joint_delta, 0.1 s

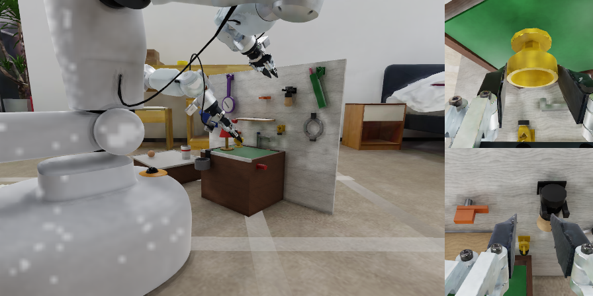R joints 14 39 -44 123 110 -19 71, 581 -121 552, 86 8 -50, 9 -100 0, 27. L joints 1 -56 59 -111 79 -21 62, 483 -26 293, 59 -26 -76, 40 91 0, 42. Camera -212 -768 448, 62 76 -18, 77 -63 0

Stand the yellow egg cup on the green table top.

R507499492500501503499501 L506479487521501490499484
